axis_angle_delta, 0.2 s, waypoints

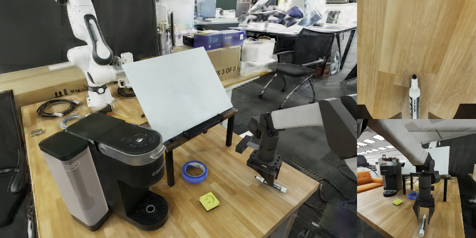R 348 -239 32, 0 0 -100, 5 -100 0, 42. Camera 221 394 634, 59 -63 -51, -74 -67 -4

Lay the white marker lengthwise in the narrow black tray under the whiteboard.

position: 0.3 0.6 -1.3; rotation: -0.35 -0.94 0.00 0.2; gripper: 4.2
